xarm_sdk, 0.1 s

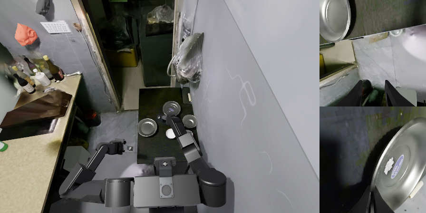R 625 -95 29, 64 -13 -76, 75 -10 65, 3. L 347 265 129, 43 -27 -86, -86 16 -48, 30. Camera -101 25 1278, 55 -2 -83, -4 -100 -1
right.set_servo_cartesian([625.1, -94.8, 28.8, 139.5, 2.1, 80.5])
right.set_gripper_position(27)
left.set_servo_cartesian([347.1, 265.1, 129.5, -150.6, -9.4, -105.5])
left.set_gripper_position(251)

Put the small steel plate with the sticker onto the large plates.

right.set_servo_cartesian([626.4, -91.3, 60.8, 138.5, 0.4, 80.4])
right.set_gripper_position(0)
left.set_servo_cartesian([347.3, 265.0, 129.6, -150.6, -9.4, -105.5])
left.set_gripper_position(255)
